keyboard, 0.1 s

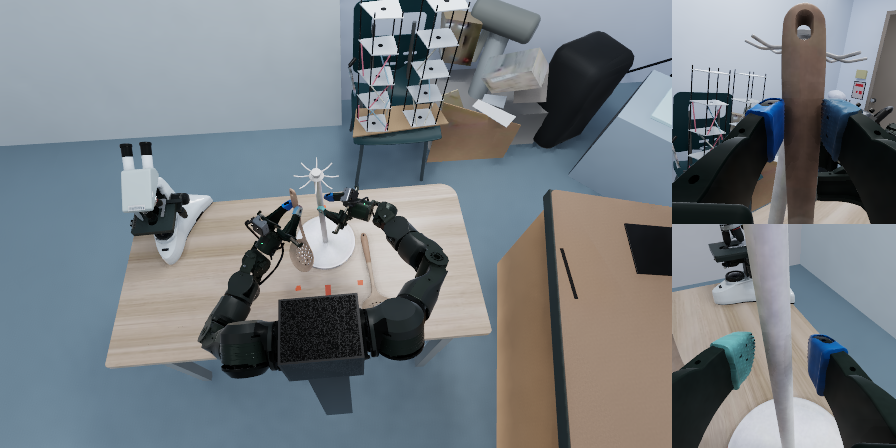R -55 945 599, -91 16 39, 40 0 92, 37. L -131 856 532, 58 -40 71, 73 -13 -67, 24. Camera 1219, -2 87 49, 100 2 0

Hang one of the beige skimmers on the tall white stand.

R> x1 L> x24
